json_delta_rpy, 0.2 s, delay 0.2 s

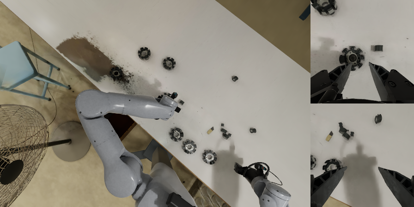R 300 -310 128, 25 7 -97, 29 -96 0, 78. L 364 208 69, 27 1 -96, 5 -100 1, 43. Camera 220 214 1015, 10 7 -99, 57 -82 0

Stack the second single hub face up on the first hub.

{"left": {"position": {"x": 12.4, "y": 2.2, "z": -13.5}, "rotation": {"roll": -0.1, "pitch": 0.5, "yaw": 0.9}}}
